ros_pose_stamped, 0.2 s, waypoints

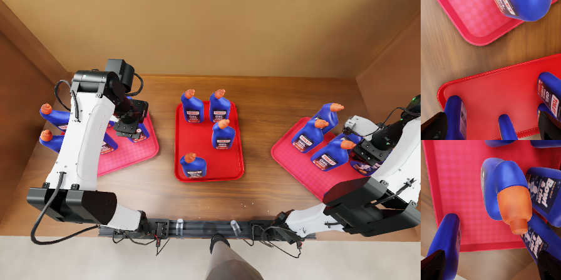R 237 -477 253, 10 -8 -99, 70 -70 13, 72. L 310 236 256, 15 -2 -99, 98 -12 15, 71. Camera 5 6 811, 42 -1 -91, 1 -100 1
right_pose: {position: {x: 0.2374, y: -0.4769, z: 0.2527}, orientation: {x: 0.922, y: 0.381, z: 0.029, w: 0.058}}
right_gripper: {position: 0.0718}
left_pose: {position: {x: 0.3100, y: 0.2365, z: 0.2560}, orientation: {x: 0.748, y: 0.660, z: 0.052, w: 0.057}}
left_gripper: {position: 0.0714}

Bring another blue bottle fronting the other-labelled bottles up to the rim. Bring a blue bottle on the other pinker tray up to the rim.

right_pose: {position: {x: 0.2646, y: -0.4773, z: 0.2547}, orientation: {x: 0.925, y: 0.374, z: 0.026, w: 0.061}}
right_gripper: {position: 0.0721}
left_pose: {position: {x: 0.3544, y: 0.2947, z: 0.2560}, orientation: {x: 0.623, y: 0.777, z: 0.065, w: 0.068}}
left_gripper: {position: 0.0719}
